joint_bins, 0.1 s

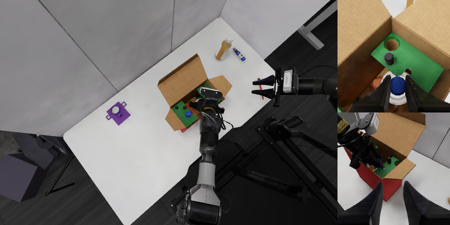R joints -12 49 -47 53 60 -70, 244 -209 328, 65 58 -49, 67 -75 1, 29. L joints -50 105 -86 1 38 2, 332 -60 210, 38 -47 -80, -77 -64 0, 19. Camera 280 197 948, 15 -13 -98, -62 -78 1

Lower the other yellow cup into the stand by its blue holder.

128 128 128 128 128 128 71 127 129 127 129 128 127 0
